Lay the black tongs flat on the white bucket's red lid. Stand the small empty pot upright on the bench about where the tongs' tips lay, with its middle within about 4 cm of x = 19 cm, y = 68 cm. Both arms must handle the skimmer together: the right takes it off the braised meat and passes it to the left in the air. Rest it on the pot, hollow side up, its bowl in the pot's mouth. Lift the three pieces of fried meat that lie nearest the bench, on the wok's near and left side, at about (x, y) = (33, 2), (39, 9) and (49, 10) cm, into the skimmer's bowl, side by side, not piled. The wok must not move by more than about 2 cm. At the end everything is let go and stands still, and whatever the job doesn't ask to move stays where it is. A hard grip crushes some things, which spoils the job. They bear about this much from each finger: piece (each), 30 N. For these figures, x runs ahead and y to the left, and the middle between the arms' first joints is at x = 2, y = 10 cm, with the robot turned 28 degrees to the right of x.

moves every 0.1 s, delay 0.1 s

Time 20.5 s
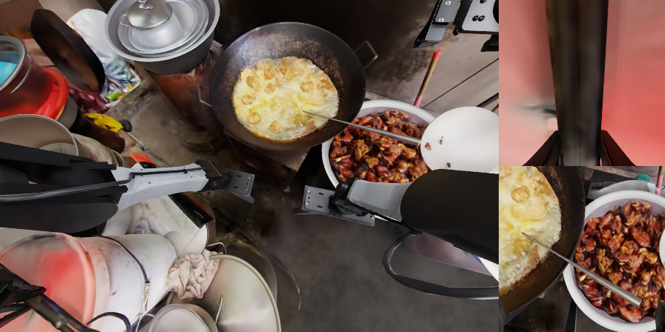C571 R579566326515587548596499473098 L380579213497598482535518592026

L498495488495500501490
L498495488495500501490
L498495488495500501490
L498495488495500502490
L498495488496500502490
L498495489496500502490
L498495492497500501490
L498494494497500501490
L499494496
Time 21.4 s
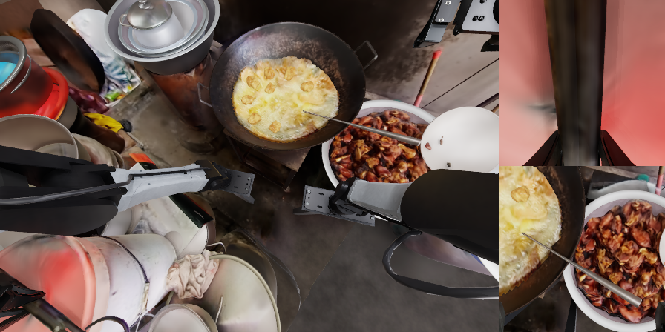C571 R579566326515587548596499473098 L380579211496598480535520592026

L500495499
L500495500
L501496500
L501496501
